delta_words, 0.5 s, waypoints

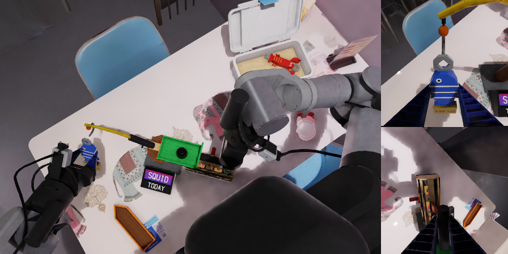R 91 807 92, -9 94 -33, -24 -34 -91, 19. L -302 848 129, 21 61 76, 97 0 -26, 46. Camera 1014, 0 97 24, 100 0 0

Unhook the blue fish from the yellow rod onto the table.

R right 0 close 14 L right 30 down 6 near 42 tipnear 3 ccw 3 tipleft 3 close 14
